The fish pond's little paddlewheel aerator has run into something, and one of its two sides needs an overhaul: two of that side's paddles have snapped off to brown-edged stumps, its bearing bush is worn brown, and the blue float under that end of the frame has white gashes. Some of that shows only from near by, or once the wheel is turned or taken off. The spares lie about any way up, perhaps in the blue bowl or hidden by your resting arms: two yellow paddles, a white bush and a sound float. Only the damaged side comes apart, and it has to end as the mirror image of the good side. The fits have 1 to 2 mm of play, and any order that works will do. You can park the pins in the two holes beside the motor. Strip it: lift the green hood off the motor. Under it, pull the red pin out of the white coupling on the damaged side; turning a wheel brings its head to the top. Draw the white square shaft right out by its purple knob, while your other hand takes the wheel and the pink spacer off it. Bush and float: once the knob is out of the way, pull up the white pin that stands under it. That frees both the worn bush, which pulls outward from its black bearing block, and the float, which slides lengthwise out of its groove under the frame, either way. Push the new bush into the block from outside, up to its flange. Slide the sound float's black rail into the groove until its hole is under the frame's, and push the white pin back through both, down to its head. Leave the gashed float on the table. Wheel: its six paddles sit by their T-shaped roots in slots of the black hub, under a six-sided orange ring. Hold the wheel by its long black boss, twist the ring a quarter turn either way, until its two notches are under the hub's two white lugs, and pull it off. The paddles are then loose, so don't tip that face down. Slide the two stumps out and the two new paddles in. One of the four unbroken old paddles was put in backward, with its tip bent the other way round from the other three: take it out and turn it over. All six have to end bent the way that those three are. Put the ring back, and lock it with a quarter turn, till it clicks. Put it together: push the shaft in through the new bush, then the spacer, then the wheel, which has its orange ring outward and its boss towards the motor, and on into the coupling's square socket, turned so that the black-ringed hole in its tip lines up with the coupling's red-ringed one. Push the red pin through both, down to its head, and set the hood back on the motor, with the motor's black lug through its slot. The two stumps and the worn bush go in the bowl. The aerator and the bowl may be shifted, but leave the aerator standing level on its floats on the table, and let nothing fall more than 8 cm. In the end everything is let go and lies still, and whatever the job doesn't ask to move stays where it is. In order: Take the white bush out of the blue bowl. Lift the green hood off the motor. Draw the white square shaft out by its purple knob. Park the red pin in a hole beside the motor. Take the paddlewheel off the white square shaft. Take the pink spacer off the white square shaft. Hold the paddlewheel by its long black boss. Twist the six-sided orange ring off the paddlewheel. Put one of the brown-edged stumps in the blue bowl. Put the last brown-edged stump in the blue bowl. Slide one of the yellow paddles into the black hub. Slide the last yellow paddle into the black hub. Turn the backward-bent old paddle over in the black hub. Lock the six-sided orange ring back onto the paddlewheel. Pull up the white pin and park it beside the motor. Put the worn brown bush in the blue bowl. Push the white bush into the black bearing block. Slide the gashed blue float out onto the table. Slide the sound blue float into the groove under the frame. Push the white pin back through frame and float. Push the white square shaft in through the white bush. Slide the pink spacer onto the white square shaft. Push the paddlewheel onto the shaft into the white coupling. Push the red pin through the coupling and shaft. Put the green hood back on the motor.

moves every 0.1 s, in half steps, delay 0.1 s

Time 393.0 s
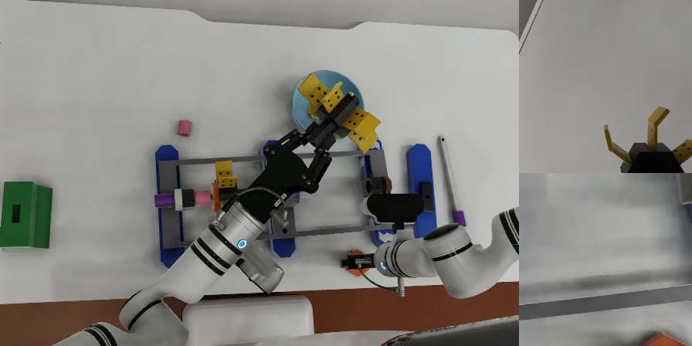C574 R589720256500600500600500504047e623598270 L548639296566478572443549567022e456623218

hold
hold
R500472502502498502490 L487496487504514500490
R498442502 L474494475508528501490
R499448512502498502490 L476498483510522505490
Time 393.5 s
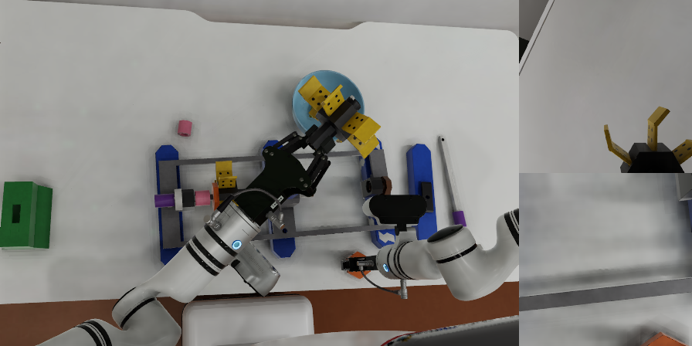C574 R588717255499600500600501504047e624596271 L547638294570476567449549571022e454621220

R490450521505494513490 L478496484510522505490
R480440522508488523490 L477494473508528503490
R482448522508490521490 L476496481510522505490
R486448523506492519490 L476496479510524503490
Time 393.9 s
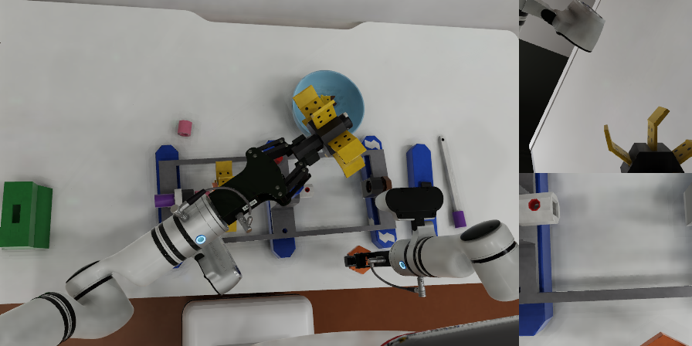C574 R585706257488599503599512511047e631588271 L542637289581474553461544581022e450614228

R480438522508488525490 L475494473510530501490
R484448522508490521490 L476496481510522503490
R488450523506492519490 L478494482510522503490
R475438524506488525490 L475494473508530503490
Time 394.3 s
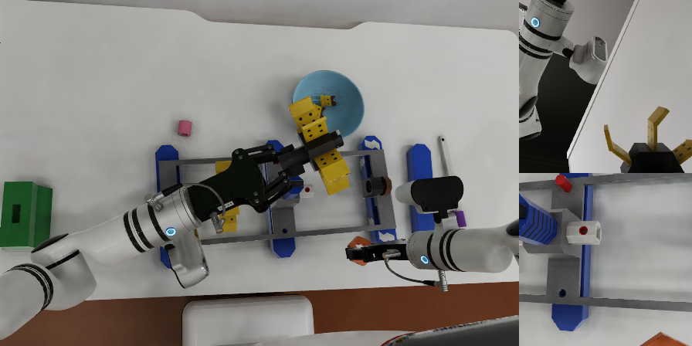C574 R581695261472596505595526519047e641579268 L537636285589472536476540589022e451612234

R482448522506490521490 L478496480508524503490
R486450523506490519490 L480496480510522501490
R478440522508488525490 L477494473508528501490
R484448522506492521490 L482496480508524501490
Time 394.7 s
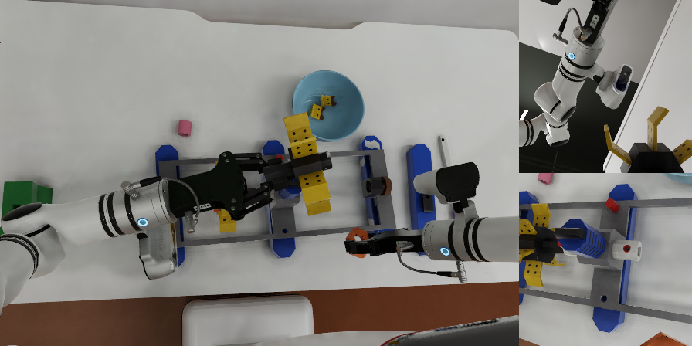C574 R575682264454589505585542530047e648569264 L531635279595472515495535594022e455612240

R486450521508492519490 L495498491506510501490
R479440524510488523490 L502500496
R482446520508490521490
R484448522508492519490
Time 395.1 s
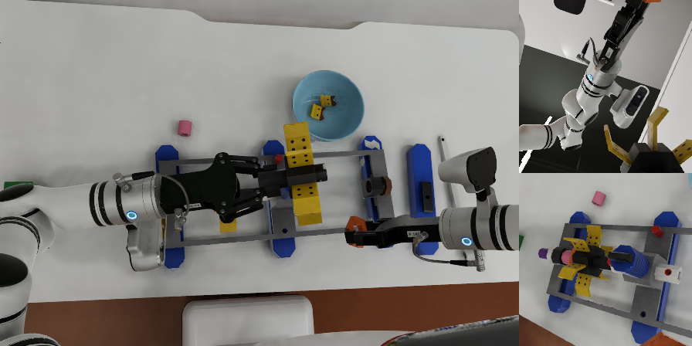C574 R571673267442581506577552537047e653563260 L530634278595471510500532595022e458613242

R475438524509488525490
R482448522508490521490
R484448520506490521490
R476438522508488525490
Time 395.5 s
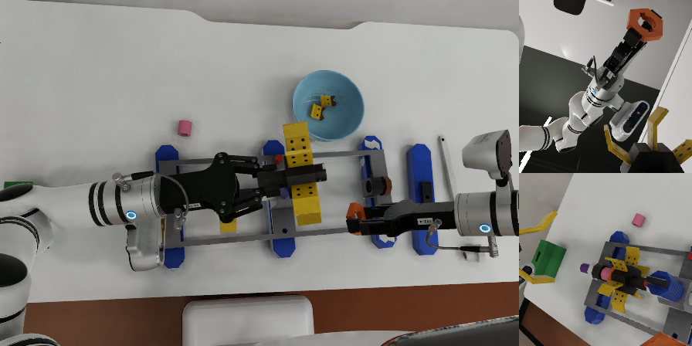C574 R567662270430571504565561545047e655560256 L530634278595472510500532595022e458613242

R480448520508490519490
R480448518508490521490
R476438522509486525490e513512489
R480448518506490521490e511512491
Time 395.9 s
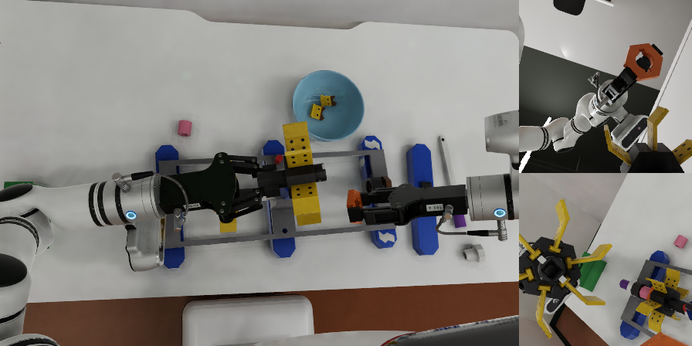C574 R562651274419559501550568554047e656559255 L530634278595472510500532595022e458613242

R482452514506490521490
R476440518508488525490
R478446516506490521490
R478450514506490521490
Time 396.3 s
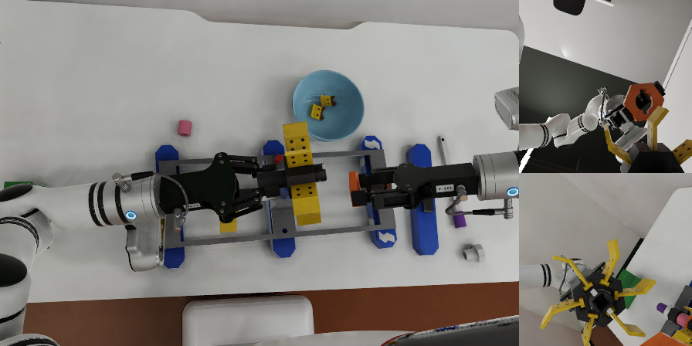C574 R558640277411546497535572560047e657562255 L530634278595472510500532595022e458613242

R476450514506490521490
R478454514504490519490
R483464510505492515490
R477478506503496510490
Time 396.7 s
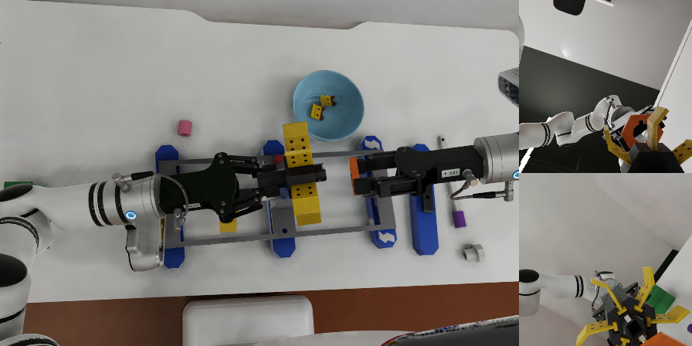C574 R555631280407535492521573565047e656565256 L530634278595472510500532595022e458613242

R474488501501498506490
R476494504502498504490
R478492504
R481492504502498504490
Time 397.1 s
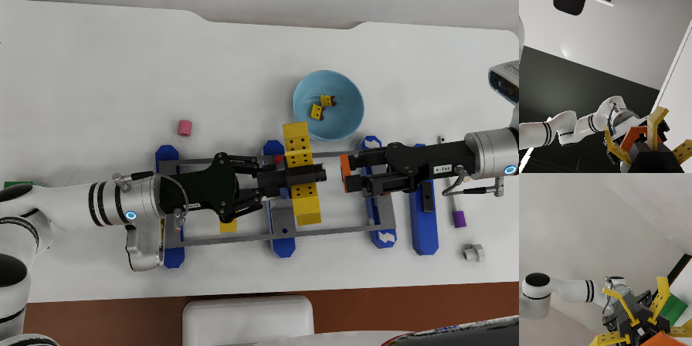C574 R551630280406531490518574565047e655567258 L530634278595472510500532595022e458613242

R481492504
R481492504502498504490
R481492504
R488494503
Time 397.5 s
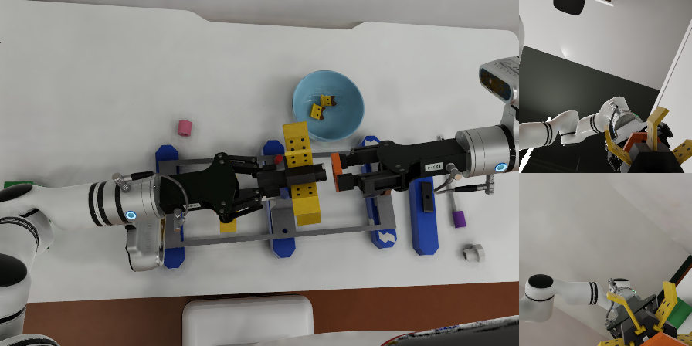C574 R548629280405530489515574566047e653568260 L530634278595472510500532595022e458613242

R494494503
R496494502
R496494504
R496494504
R498494504
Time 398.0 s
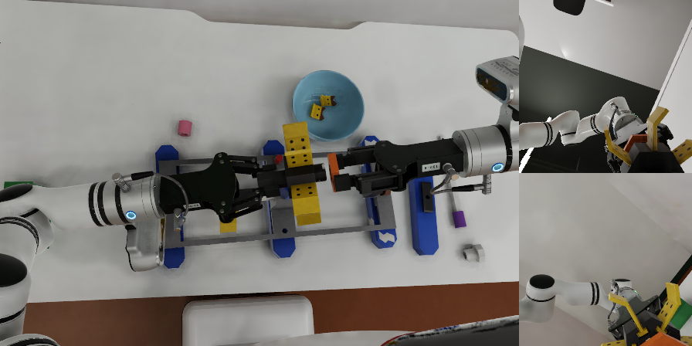C574 R548629280405529489515574566047e653568260 L530634278595472510500532595022e458613242

R498496502
hold
hold
hold
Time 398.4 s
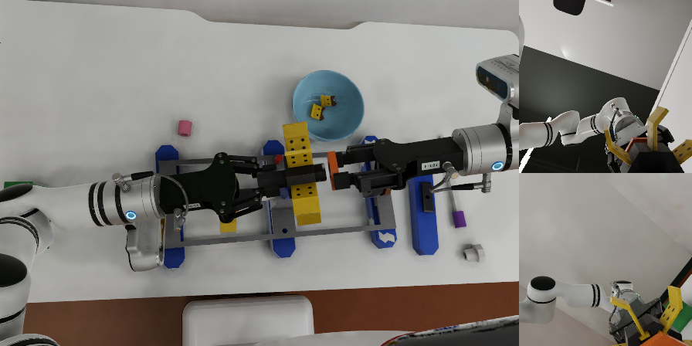C574 R547628280405529489515574566047e653568260 L530634278595472510500532595022e458613242

hold
R498500502502500500490
R494498501504502500490
R494498499
hold
R498504502
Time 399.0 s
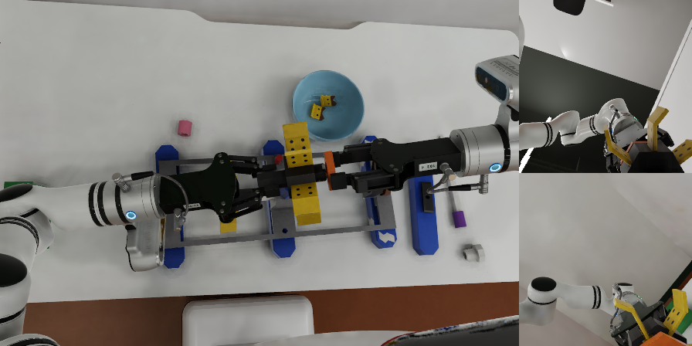C574 R546628280405529490515572567047e653568260 L530634278595472510500532595022e458613242

R492506499
R486506499
R484506496
R490502499
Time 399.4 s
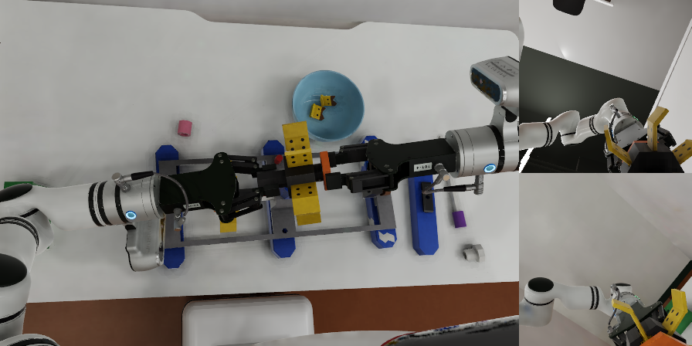C574 R544629280405529490515572567047e653569260 L530634278595472510499532595022e458613242

R490502499
R486504499
R488504499
R494502499
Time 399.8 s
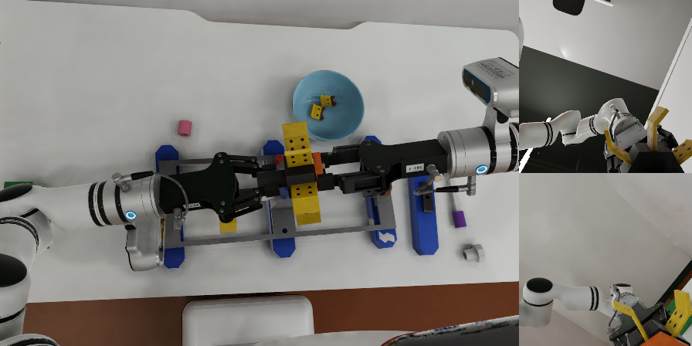C574 R543629280405529490515572567047e652570261 L530634278595472510499532595022e458613242

hold
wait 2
R498500500526492503490
R498500500550484505490
R498502500556482506490
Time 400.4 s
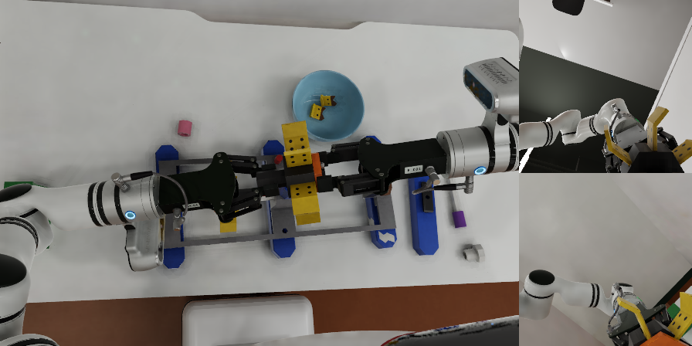C574 R542629280405529490509558581047e652571261 L530634278595472510499532595022e458613242

R498502500556482508490
R498502500556482508490
R498502500556484506490
R498502500558484506490
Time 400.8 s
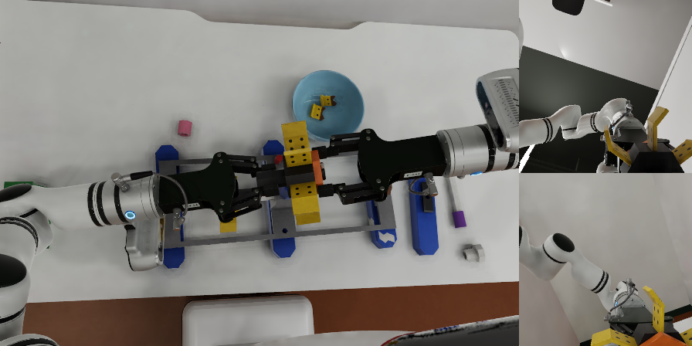C574 R542629280405529489497525597047e653574260 L530634278595472510499532595022e458613242

R498502500558482506490
R498502500556482508490
R498502500556482508490e509532487
R498502500556484506490e509532487
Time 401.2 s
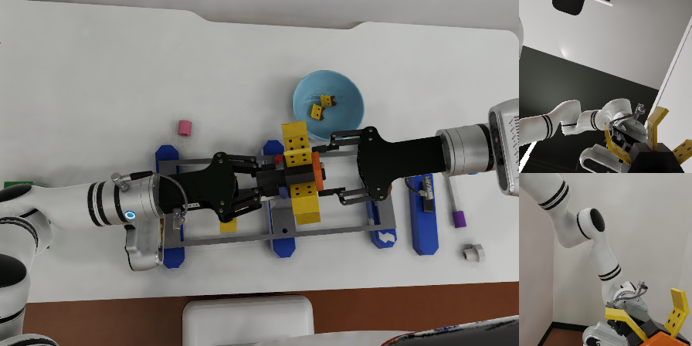C574 R542629280405529489483481597047e655577258 L530634278595472510499532595022e458613242

R498504498558484506490
R498504500557482508490
R498502500556482508490
R498502500530490503490
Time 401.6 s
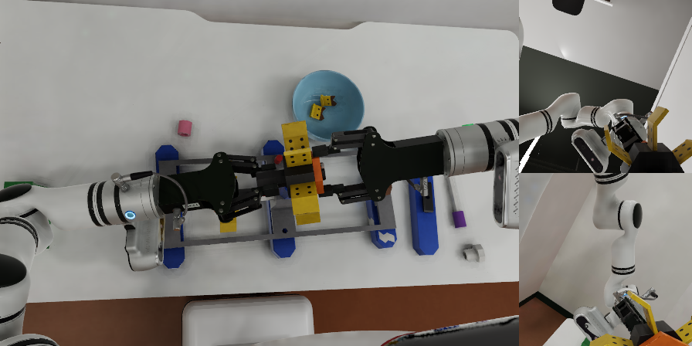C574 R542629280405529489473441576047e656582256 L530634278595472510499532595022e458613242

R498502500506498501490
hold
hold
R498502500500500500514
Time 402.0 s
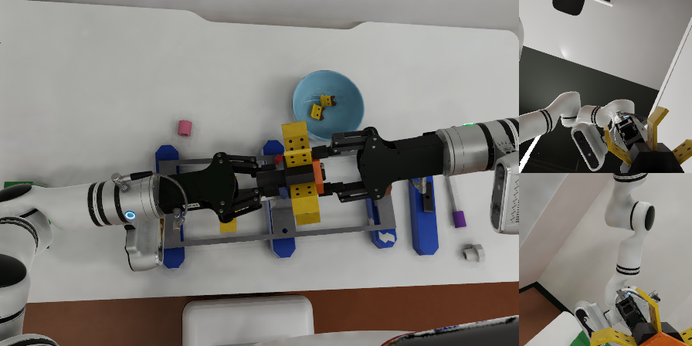C574 R542629280405529489472435571047e656583256 L530634278595472510499532595022e458613242

R498502500500500500511
R498502500500500500509
hold
hold
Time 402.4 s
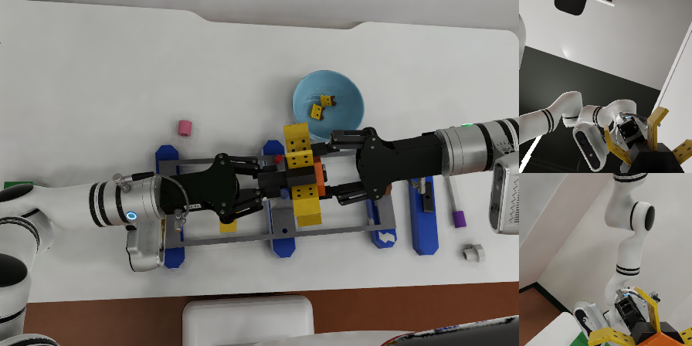C574 R542629280405529489472435571056e656583256 L531634277595472510500532595022e458613242

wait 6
R530492503
R558484506
R559486510
R555512510497508490500 L489514509501502512490
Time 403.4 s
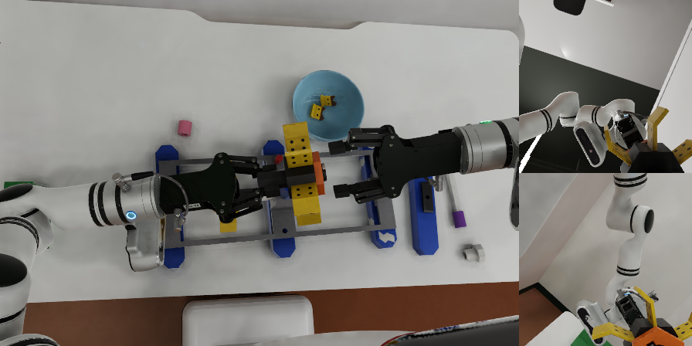C574 R548628280405529489471435571056e659581254 L530634278595472510500532595022e458613243

R557536512492512481500 L476528518502502524490
R555542512492512479500 L474528519503502526490
R551546511494512479500 L474528517504502524490
R551552509492514477500 L474530519505502527490
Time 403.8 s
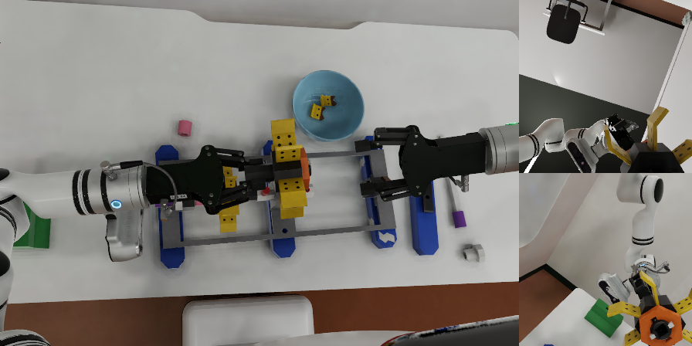C574 R559634283408540494470442575056e662576250 L526639281599486509496531595022e455608244

R547550509492514477500 L474528519506502525490
R545548511492512477473 L474524517504502524490
R547552511491512475473 L472530517503502526490
R543546510492512479483 L474526517506502525490
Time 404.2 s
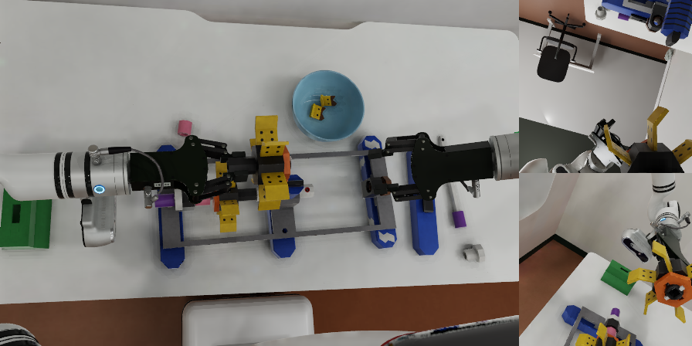C574 R568645284416554499468453582039e663571248 L521645285600504508491527596022e453602247

R543546510494512479500e502486496 L474528519505502527490
R547552509492512475500 L472530519503502526490
R545548509494510477500 L474526517504502524490
R543544510494510479500 L474526515504502524490
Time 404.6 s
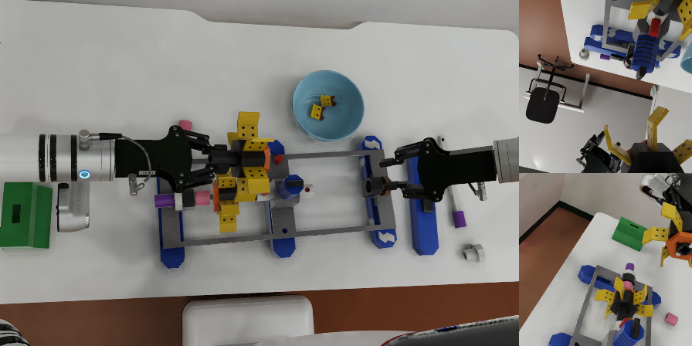C574 R577655286426567502469463588030e663568249 L515652289597522507487523597022e450596249

R547550511492514477500 L472528515503502526490
R543546512494512477500 L472526515504502524490
R541544510494510477500 L473526513504504524490
R545548511492512477500 L471528511503504528490
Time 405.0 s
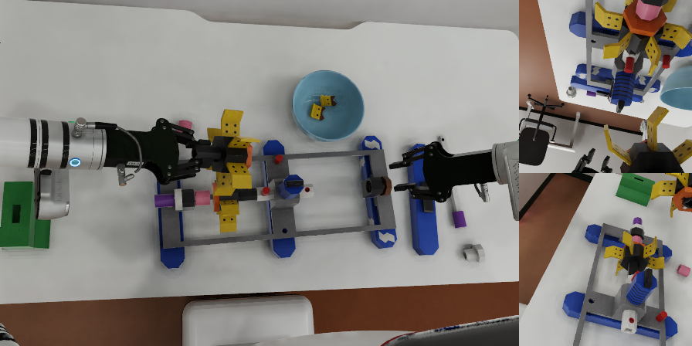C574 R587667288439579504473474593030e660565252 L509658292591541507485518597022e449588251

R541546510494510479500 L473526509504504524490
R539546510494510479500 L471524509504504524490
R541550510492512477500 L469530507503504526490
R537544510492510479500 L471524507504504524490
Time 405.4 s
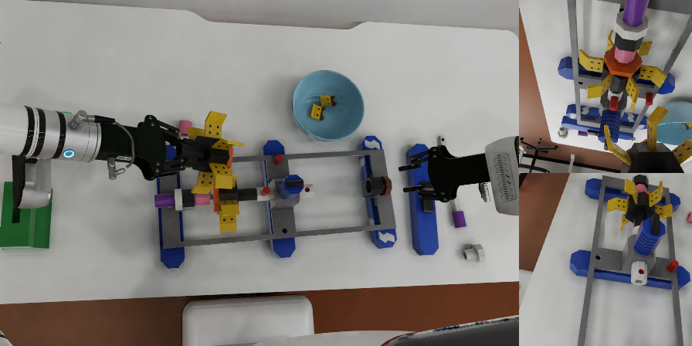C574 R596676290451587504478483596030e656564256 L503664294583555506484514598022e448582253

R537544512492508479500 L471526505502504524490
R541550510492510477500 L469528505501504526490
R535546508494508479500 L472526503502504524490
R535546508492508479500 L472526501501506526490
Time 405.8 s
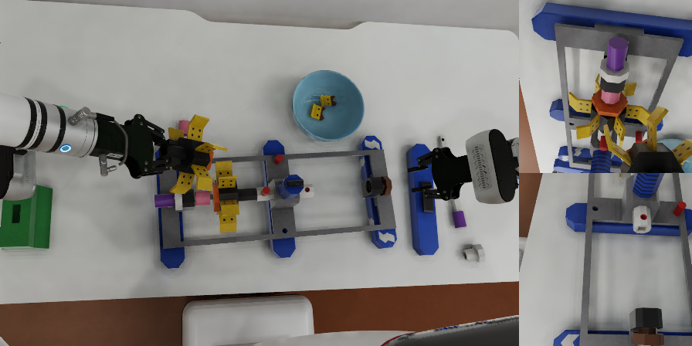C574 R605686291467594502484492598030e649565262 L497669295572569505484510598022e449575254

R541552510490512477500 L468528499501506528490
R535546508492510479500 L472524501504506524490e502476502
R514524501495502491500 L464530498503506528490e504476502
R500506498e500508500 L456538494501506534490
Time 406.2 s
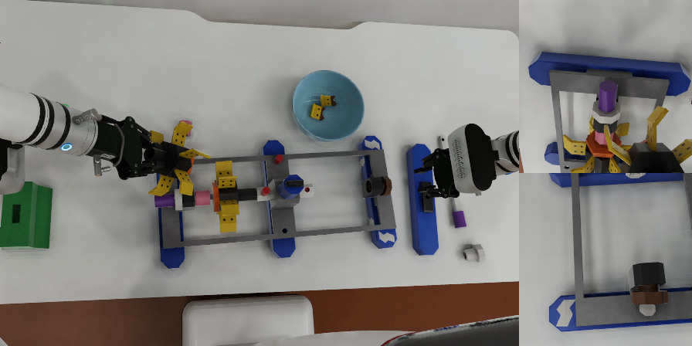C574 R613695294480598499491499600030e642568268 L490675295558581503486506599022e450569256

R498502496 L453540491500508536490
R503502494 L455538491502510536490
R502500496 L455538489500510536490
R500500496 L455538489500510536490
